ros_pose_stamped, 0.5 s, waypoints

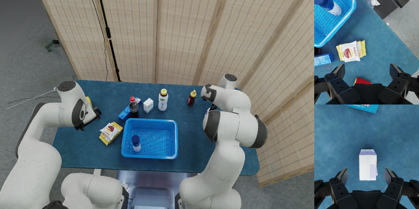R 585 -403 123, 0 0 -100, -79 61 0, 70. L 320 346 314, 0 -1 -100, -72 70 0, 85. Camera -109 -13 1206, 54 1 -84, 5 -100 2
right_pose: {position: {x: 0.5848, y: -0.4025, z: 0.1231}, orientation: {x: 0.442, y: -0.897, z: 0.000, w: 0.000}}
right_gripper: {position: 0.0698}
left_pose: {position: {x: 0.3196, y: 0.3456, z: 0.3140}, orientation: {x: 0.388, y: -0.922, z: 0.002, w: 0.002}}
left_gripper: {position: 0.0850}

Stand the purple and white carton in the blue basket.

right_pose: {position: {x: 0.5830, y: -0.3997, z: 0.0827}, orientation: {x: 0.442, y: -0.897, z: 0.000, w: 0.000}}
right_gripper: {position: 0.0700}
left_pose: {position: {x: 0.3196, y: 0.3460, z: 0.3138}, orientation: {x: 0.387, y: -0.922, z: 0.002, w: 0.002}}
